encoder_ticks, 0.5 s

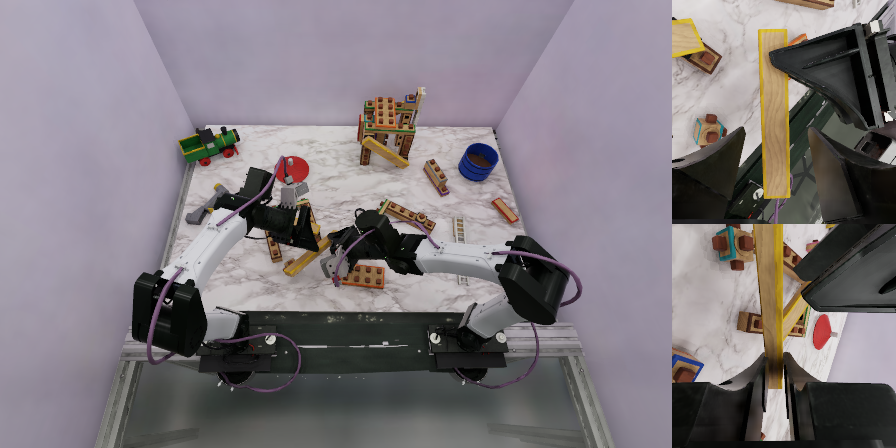R joints 56 87 46 8 -14 -76, 238 56 125, 24 80 -55, 55 35 76, 16. L joints -18 75 56 -45 42 -3, 213 121 160, 11 -73 -67, -45 -64 62, 66. Camera -161 69 939, 48 -3 -87, -1 -100 2
2681,3038,2570,2134,1886,1188,16,1848,2896,2681,1534,2523,2017,66

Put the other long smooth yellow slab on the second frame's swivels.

2681,3039,2570,2133,1886,1188,0,1792,2898,2622,1631,2480,1948,65
